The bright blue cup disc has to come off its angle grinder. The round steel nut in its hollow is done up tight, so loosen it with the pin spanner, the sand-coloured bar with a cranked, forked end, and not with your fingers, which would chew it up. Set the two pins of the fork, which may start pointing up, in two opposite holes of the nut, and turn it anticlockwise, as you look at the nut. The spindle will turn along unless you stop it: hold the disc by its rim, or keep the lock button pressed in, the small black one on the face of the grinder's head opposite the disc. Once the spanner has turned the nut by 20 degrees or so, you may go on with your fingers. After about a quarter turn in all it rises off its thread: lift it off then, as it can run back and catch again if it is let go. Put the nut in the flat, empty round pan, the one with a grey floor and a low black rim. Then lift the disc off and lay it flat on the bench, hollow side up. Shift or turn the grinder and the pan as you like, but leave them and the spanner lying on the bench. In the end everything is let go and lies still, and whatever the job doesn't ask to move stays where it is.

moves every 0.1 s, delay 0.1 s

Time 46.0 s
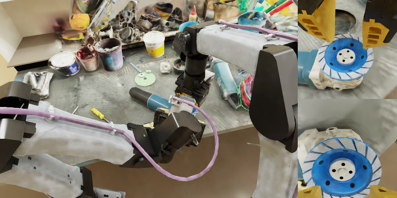C548 R526617347501600499576499435036 L518614331539544581590501456092

L498497503
hold
hold
hold
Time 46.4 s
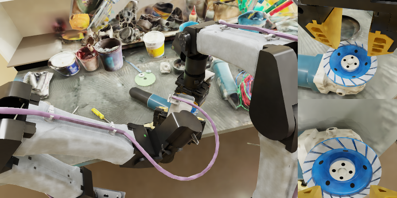C548 R526617347501600499576499435036 L518612332537542583591501459092

hold
L501504500501501500500
L502507502503501499500
L502513503506501498500
L500519504508501498500
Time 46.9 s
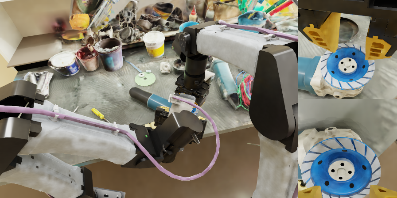C548 R526617346501600499576499435036 L519612333538540584591499459092

L497522504510500498500
L498517505511501497500
L500510506512501495500
L501506507512501494500
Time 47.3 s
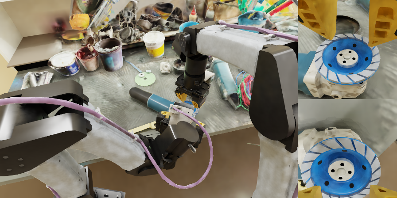C548 R526618346501600499576499435036 L520621334538533586591501459092

L502503510511500494500
L502502513509501495500
R498506501 L503497519507500497500
R497511500 L503494521505501498500
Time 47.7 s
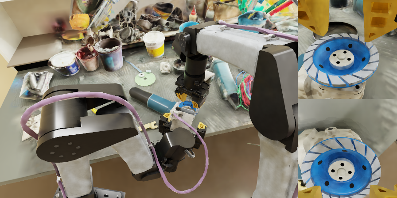C548 R526618346501600499576499435036 L522625337539524589591501459092

R496512500 L507493516503502499500
R496512501 L507496508502504500500
R496510503 L505501501500505502500
R497508503 L502504499500505503500
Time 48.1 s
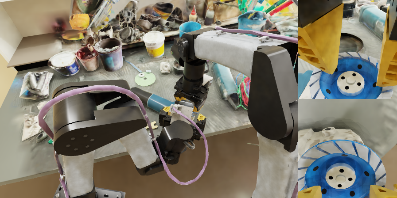C548 R525622346501600498576498436036 L522622342537519591593499462092

R497508503 L501505499500504503500
R498508502 L501505499500504503500
R498506501 L500505499500504503500
R498506502 L500505499499503503500
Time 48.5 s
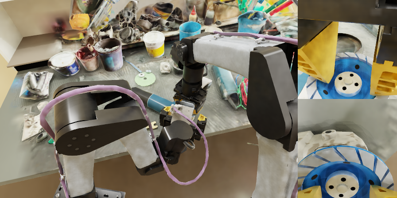C548 R525625346501600498576498436036 L523622342539519590592499461092

R499507501 L499504499499502503500
R500507500 L498504499
R500507500 L497504499
R500507499 L497504499
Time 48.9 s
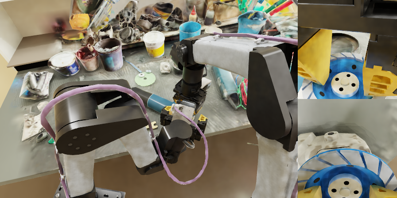C548 R525625346501600499576499435036 L524622342541520589591500458092

R500507499 L497503499500500501460
R500507498 L498502499500499501460
R500507498 L499501500500500501460
R500507498 L500501500499500500460
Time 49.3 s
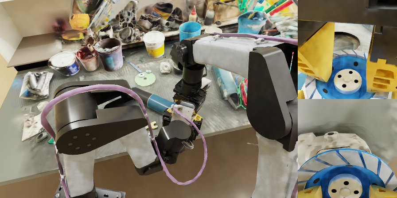C548 R525625346501600499576499435035 L523623342541520589591501458069

R500507498 L500501500499500500460
R500507498 L500501500500500500460
R500507498
R500507498
R500506498
R500506498
R500507498
R500507498
R500507498
R500507498
R500506498
R500507498
R500507498
R500506498
R500507498
R500507498499499500465
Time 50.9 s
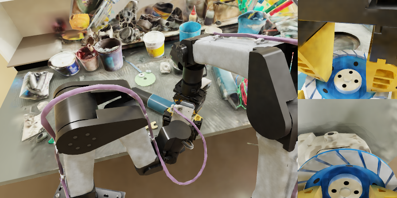C548 R525625346501600499576499435035 L523623342541520589591501458069

R500507498499499500465
R500502499499499500475
R500502499499499500474
R500502499499499500474
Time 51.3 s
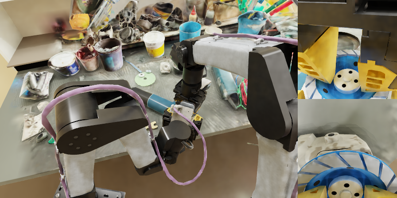C548 R525626346500600500576500435027 L523623342541520589591501458068

R500500499
R500498499
R500498499499482500490
R500498499499464500490
R500498499499449500490
R500498499499441500490
R500498499499437500490
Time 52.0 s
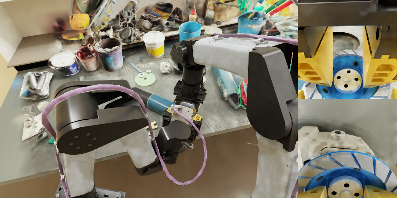C548 R525626347500600500592500460027 L523623342541520589591501458068

R500498499499435500490
R500498499499452500490
R500499499499468500490
R500496499499482500490
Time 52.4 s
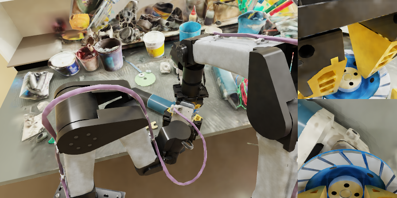C548 R525625347500600500600500509027 L523623342541519589591501458068

R500492499499488500490
R500487499499492500490
R500483499499494500490
R500479499499496500490
